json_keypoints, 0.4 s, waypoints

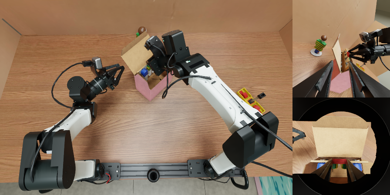R 435 1 209, 53 49 -69, 69 -72 2, 36. L 400 133 215, 69 -72 0, -59 -56 58, 39. Camera 55 32 784, 35 -1 -94, -3 -100 0
{"right": {"points": [371.6, -57.9, 291.8, 416.1, 21.4, 208.6, 454.7, -18.8, 209.6]}, "left": {"points": [317.1, 220.1, 215.2, 382.5, 116.6, 232.0, 417.3, 149.9, 198.0]}}

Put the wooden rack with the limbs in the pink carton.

{"right": {"points": [372.5, -57.5, 249.0, 418.7, 15.9, 163.1, 449.3, -16.5, 163.4]}, "left": {"points": [316.9, 220.0, 214.9, 381.9, 116.1, 232.1, 417.4, 149.9, 197.6]}}
